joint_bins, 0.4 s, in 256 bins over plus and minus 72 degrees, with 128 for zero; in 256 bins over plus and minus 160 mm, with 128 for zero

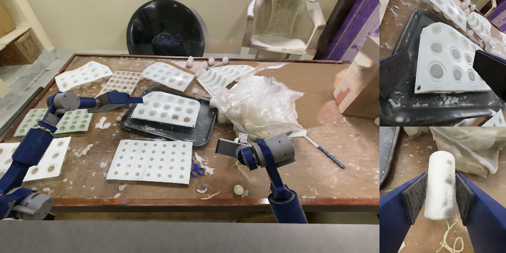R joints -82 101 57 -117 -34 98 34, 508 -181 77, 61 -17 -77, -27 -96 0, 32. L joints -117 -81 106 -83 -40 56 -12, 729 264 99, 63 -52 -57, -20 -83 53, 86. Torso joints 205. Base. Camera 116 0 657, 65 1 -76, 1 -100 0

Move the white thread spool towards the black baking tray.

131 140 128 159 110 118 155 63 128 128 128 128 128 128 128 255 128 128 128 128
